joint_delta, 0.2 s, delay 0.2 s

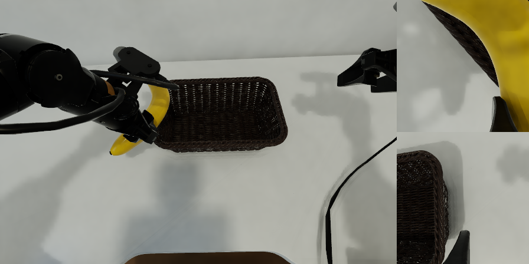R joints -11 79 -59 27 53 -20, 336 -271 202, 48 25 -84, 2 -96 -27, 70. L joints -31 84 -58 -4 46 15, 287 127 151, 29 -22 -93, -64 -77 -2, 36. Camera 56 11 486, 54 3 -84, 0 -100 -3

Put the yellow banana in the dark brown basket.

R500500500500500500501 L503579427404508765464
